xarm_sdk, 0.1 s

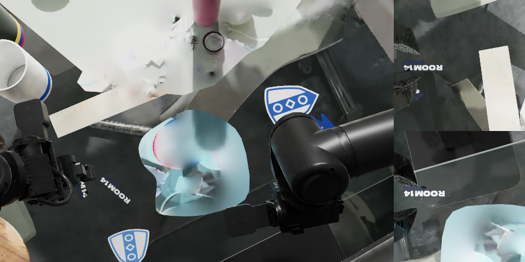R 120 -95 43, 0 0 -100, 97 -25 0, 37. L 353 261 41, 1 0 -100, -18 -98 -1, 37. Camera 201 54 981, 14 -7 -99, -44 -90 0
right.set_servo_cartesian([119.8, -94.7, 43.0, 179.9, 0.1, 75.4])
right.set_gripper_position(331)
left.set_servo_cartesian([353.4, 260.6, 41.5, -179.7, -0.3, -10.2])
left.set_gripper_position(329)

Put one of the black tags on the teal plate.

right.set_servo_cartesian([119.7, -94.7, 43.0, 179.9, 0.2, 75.5])
right.set_gripper_position(326)
left.set_servo_cartesian([348.2, 260.4, 35.4, -179.9, -0.1, -10.2])
left.set_gripper_position(322)
